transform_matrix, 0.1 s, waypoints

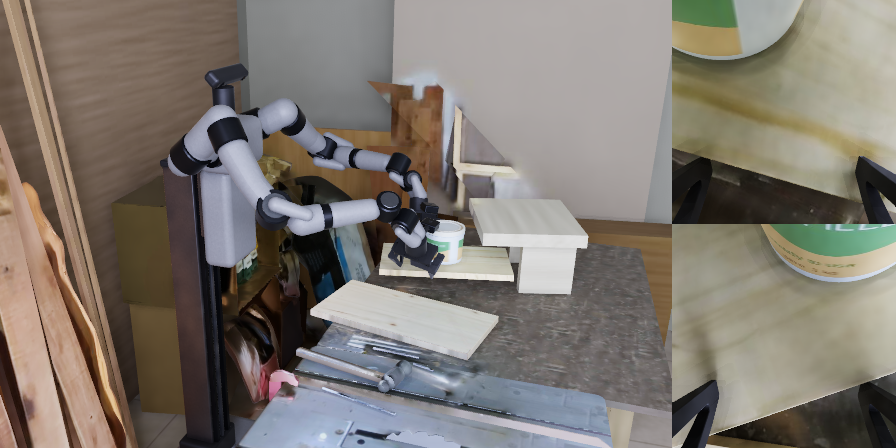R 536 19 62, -7 52 -85, 97 -15 -17, 90. L 493 216 59, 13 -50 -86, -85 -50 17, 90. Camera 901 -1661 815, -31 88 -34, 94 34 0
right matrix: 0.212 0.975 -0.070 0.536 0.843 -0.147 0.517 0.019 0.494 -0.169 -0.853 0.062; gripper: 0.090
left matrix: 0.517 -0.847 0.126 0.493 -0.703 -0.504 -0.503 0.216 0.489 0.171 -0.855 0.059; gripper: 0.090

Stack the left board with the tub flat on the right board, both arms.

right matrix: 0.163 0.981 -0.101 0.527 0.828 -0.080 0.555 0.046 0.537 -0.174 -0.826 0.077
left matrix: 0.457 -0.882 0.111 0.495 -0.702 -0.435 -0.564 0.189 0.546 0.179 -0.818 0.076
